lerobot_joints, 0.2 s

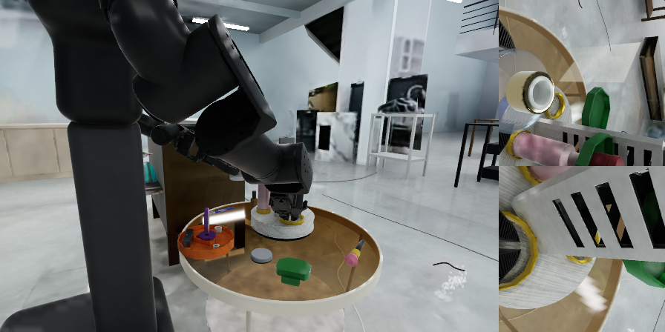R joints -15 -33 49 -80 -23 15 14, 441 -102 66, 50 56 -66, 75 -66 1, 6. L joints 16 41 -23 -102 21 1 -11, 387 146 163, 69 -59 -43, -65 -76 -1, 66. Camera -2 -698 377, 44 87 -21, 89 -45 1
{"right_j1.pos": -15.2, "right_j2.pos": -33.3, "right_j3.pos": 48.6, "right_j4.pos": -79.6, "right_j5.pos": -23.4, "right_j6.pos": 15.3, "right_j7.pos": 14.0, "right_grip.pos": 6, "left_j1.pos": 15.8, "left_j2.pos": 40.8, "left_j3.pos": -23.5, "left_j4.pos": -102.1, "left_j5.pos": 21.2, "left_j6.pos": 1.2, "left_j7.pos": -10.9, "left_grip.pos": 69}

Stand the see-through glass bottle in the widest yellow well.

{"right_j1.pos": -14.0, "right_j2.pos": -33.4, "right_j3.pos": 48.3, "right_j4.pos": -81.0, "right_j5.pos": -23.5, "right_j6.pos": 15.8, "right_j7.pos": 12.5, "right_grip.pos": 6, "left_j1.pos": 14.3, "left_j2.pos": 39.0, "left_j3.pos": -25.6, "left_j4.pos": -99.0, "left_j5.pos": 19.1, "left_j6.pos": -0.4, "left_j7.pos": -11.8, "left_grip.pos": 54}
